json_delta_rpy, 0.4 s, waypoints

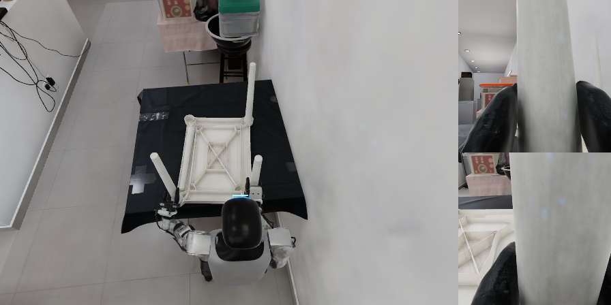R 282 -86 204, 100 -7 -3, -7 -100 2, 36. L 282 282 150, 78 -19 59, -24 -97 1, 38. Camera -186 40 1159, 55 -2 -84, -5 -100 -1

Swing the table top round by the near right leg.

{"right": {"position": {"x": 0.2, "y": -3.9, "z": -0.3}, "rotation": {"roll": 0.4, "pitch": -0.3, "yaw": -0.6}, "grip": 0.00}, "left": {"position": {"x": -1.3, "y": -2.5, "z": -5.7}, "rotation": {"roll": -0.9, "pitch": 2.1, "yaw": -3.0}, "grip": 0.00}}
